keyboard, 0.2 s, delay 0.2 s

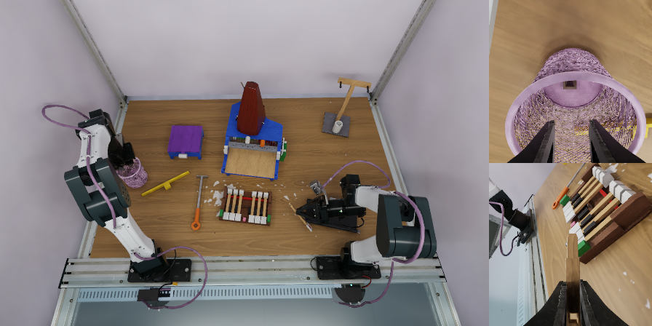R 180 881 316, -95 32 2, 25 71 65, 9. L -429 867 482, -2 100 5, 91 0 41, 24. Camera 968, -1 87 50, 100 1 0

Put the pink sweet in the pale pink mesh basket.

R> d1 r1 x9 L> d20 r2 s8 e6 x1
